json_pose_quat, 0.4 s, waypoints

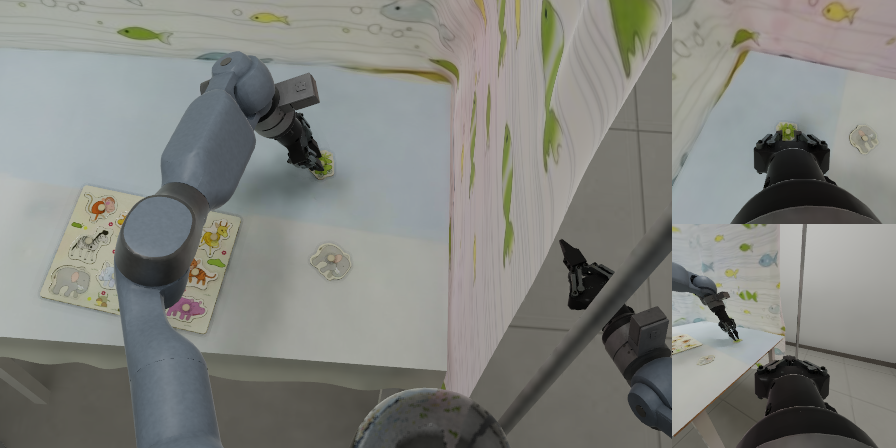R 518 -253 118, 86 40 -31, 42 -91 -1, 0. L 688 153 19, 10 -36 -93, -97 -26 0, 27. Camera -64 61 1425, 41 3 -91, 8 -100 0
{"right": {"position": [0.518, -0.253, 0.118], "rotation": [0.131, -0.791, -0.170, -0.573], "gripper": 0.000}, "left": {"position": [0.688, 0.153, 0.019], "rotation": [0.118, 0.778, -0.598, 0.152], "gripper": 0.027}}

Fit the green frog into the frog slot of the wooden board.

{"right": {"rotation": [0.130, -0.792, -0.170, -0.572]}, "left": {"position": [0.690, 0.154, 0.017], "rotation": [0.117, 0.779, -0.596, 0.152], "gripper": 0.000}}
